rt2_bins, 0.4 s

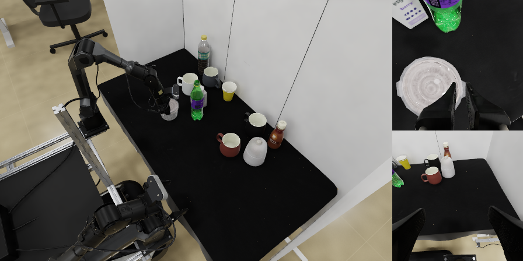R 96 -311 248, 86 -1 -51, -2 -100 -3, 101. L 306 139 90, 18 -17 -97, -48 -87 6, 14. Camera -10 -604 1016, 32 50 -81, 84 -55 -1

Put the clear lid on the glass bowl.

0 128 128 128 128 128 128 0 128 129 123 142 124 127 255
